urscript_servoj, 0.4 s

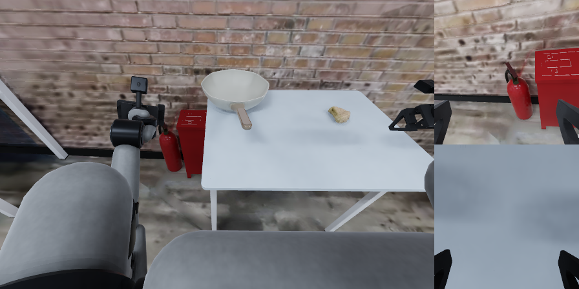R joints -11 68 19 -96 22 70 -53, 510 -547 110, 47 5 -88, 11 -99 0, 89. L joints 9 17 12 -139 4 59 -1, 581 310 124, 92 19 -35, 12 -97 -21, 89. Torso joints 507. Base. Camera 63 60 478, 70 0 -72, 1 -100 0
servoj([-0.1889, 1.1804, 0.3343, -1.6754, 0.3900, 1.2150, -0.9223]) # right
rq_move(3) # right
servoj([0.1539, 0.2881, 0.2152, -2.4313, 0.0702, 1.0281, -0.0192]) # left
rq_move(3) # left
set_torso([0.507])
set_base([0.000, 0.000, 0.0000])

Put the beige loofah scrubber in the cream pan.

set_base([0.019, 0.009, 0.0000])
